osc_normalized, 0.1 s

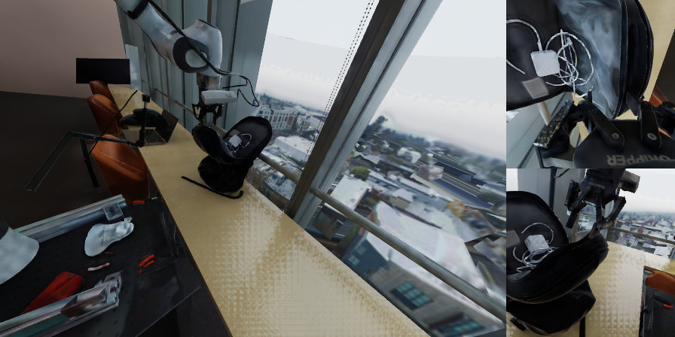R 586 233 326, 14 25 -96, -99 -4 -16, 60. Camera 315 -433 522, 60 63 -49, 78 -58 21

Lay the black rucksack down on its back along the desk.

[0.002, 0.005, -0.015, 0.000, 0.000, 0.000, -0.36]
